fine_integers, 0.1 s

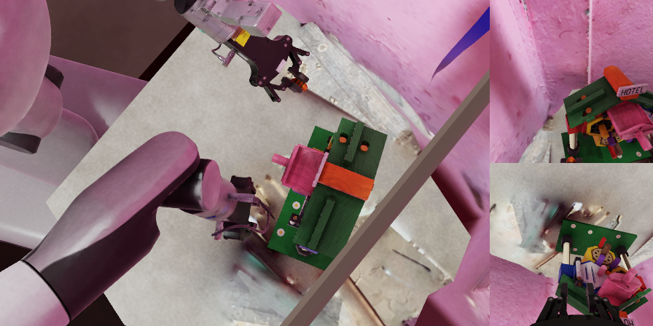R 430 -85 257, 31 7 -95, -16 99 2, 25. L 439 136 218, 84 -21 -50, -25 -97 -2, 12. Camera 459 -202 1343, -5 17 -98, 96 29 0
43020,-8490,25660,-2277,28148,638,2457,43919,13611,21765,26081,-3526,15072,1164

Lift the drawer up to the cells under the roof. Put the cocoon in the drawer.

42510,-11867,26191,-3213,27562,720,2628,44614,11433,22744,25938,-3852,14983,0
